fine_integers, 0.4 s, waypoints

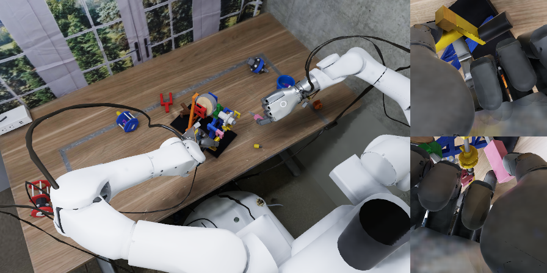R 367 -200 193, 49 26 -83, -9 -93 -35, 13, tips -53 -143 232, -53 -165 234, -24 -130 145, -1 -129 144, 15 -131 138. L 404 -20 133, -32 -55 -77, 84 20 -50, 15, tips -52 156 219, -53 180 219, -26 152 124, -7 162 127, 13 158 114. Camera -15 290 1093, 42 -27 -87, -54 -84 0
36655,-19960,19289,-27223,2512,-6975,1299,-5335,-14311,23200,-5350,-16471,23355,-2426,-13021,14485,-128,-12912,14427,1512,-13149,13841,40384,-2020,13323,16496,23975,-10462,1497,-5184,15638,21882,-5291,18037,21934,-2568,15213,12436,-742,16196,12705,1346,15768,11368

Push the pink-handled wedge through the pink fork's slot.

36648,-19940,19297,-27221,2492,-6981,0,-5387,-14227,23244,-5358,-16489,23362,-2426,-13022,14484,-125,-12907,14439,1511,-13152,13836,40410,-1996,14028,16649,24357,-10075,0,-5213,15589,21903,-5303,18065,21942,-2567,15210,12441,-742,16196,12705,1345,15770,11366
